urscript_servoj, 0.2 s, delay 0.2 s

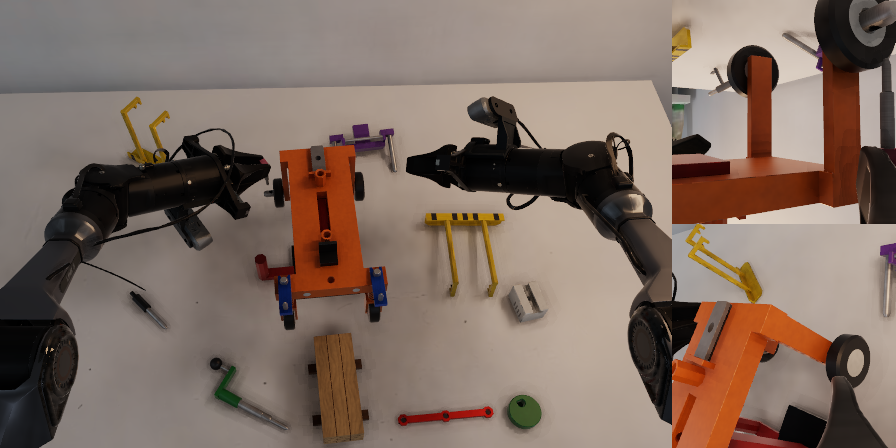R joints 3 123 -95 77 54 -52, 529 -109 148, 43 77 -47, 38 -62 -68, 31. L joints -5 123 -92 -81 49 -72, 539 119 140, 51 -75 -43, 83 56 2, 12. Camera 15 26 813, 54 -2 -84, -3 -100 0
servoj([0.0531, 2.1413, -1.6557, 1.3401, 0.9338, -0.9121]) # right
rq_move(177) # right
servoj([-0.0826, 2.1406, -1.6066, -1.4053, 0.8485, -1.2595]) # left
rq_move(224) # left

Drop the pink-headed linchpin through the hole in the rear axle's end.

servoj([-0.0880, 2.1445, -1.6008, -1.4174, 0.8415, -1.2627]) # left
rq_move(255) # left
